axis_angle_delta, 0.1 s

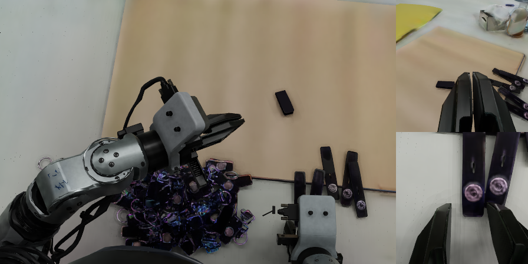R 212 -167 13, 58 4 -82, 9 -100 1, 27. L 305 -35 194, 53 -82 -21, -84 -54 1, 2. Camera 108 -15 695, 33 5 -94, 15 -99 0

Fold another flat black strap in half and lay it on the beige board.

right position: 0.2 0.0 -0.2; rotation: 0.40 0.90 -0.17 0.8; gripper: 2.8
left position: 0.0 0.0 0.0; gripper: 0.1
